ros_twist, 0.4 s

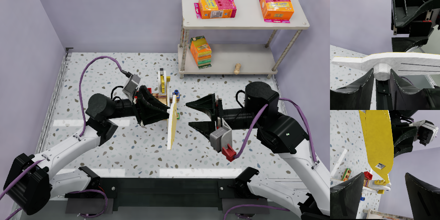R 140 -62 385, 3 97 -23, 44 19 88, 67. L 169 5 347, 0 -97 24, -91 10 40, 27. Camera -170 15 961, 49 0 -87, 0 -100 1

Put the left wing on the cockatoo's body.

right_twist: {linear: {x: -0.001, y: -0.003, z: 0.003}, angular: {x: 0.01, y: -0.01, z: 0.00}}
right_gripper: {position: 0.068}
left_twist: {linear: {x: 0.000, y: 0.000, z: 0.000}, angular: {x: 0.00, y: 0.00, z: 0.00}}
left_gripper: {position: 0.000}
